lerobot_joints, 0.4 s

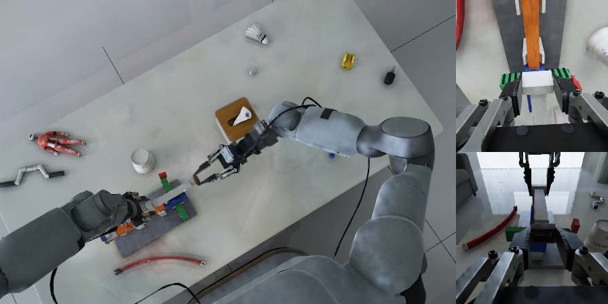R joints -23 44 -52 67 50 32 -55, 381 -35 161, -3 96 -27, 100 4 1, 31. L joints -40 -53 118 -105 117 -17 -14, 375 120 152, 2 -36 -93, 100 4 0, 34. Camera 143 0 1365, 21 -12 -97, -48 -88 0
{"right_j1.pos": -22.6, "right_j2.pos": 44.3, "right_j3.pos": -51.9, "right_j4.pos": 67.4, "right_j5.pos": 49.7, "right_j6.pos": 32.3, "right_j7.pos": -55.2, "right_grip.pos": 31, "left_j1.pos": -40.3, "left_j2.pos": -53.4, "left_j3.pos": 117.8, "left_j4.pos": -104.7, "left_j5.pos": 116.7, "left_j6.pos": -16.9, "left_j7.pos": -14.2, "left_grip.pos": 34}

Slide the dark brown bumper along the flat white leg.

{"right_j1.pos": -24.8, "right_j2.pos": 45.2, "right_j3.pos": -48.3, "right_j4.pos": 68.0, "right_j5.pos": 47.5, "right_j6.pos": 30.5, "right_j7.pos": -55.1, "right_grip.pos": 0, "left_j1.pos": -40.3, "left_j2.pos": -53.4, "left_j3.pos": 117.8, "left_j4.pos": -104.8, "left_j5.pos": 116.6, "left_j6.pos": -16.9, "left_j7.pos": -14.2, "left_grip.pos": 0}
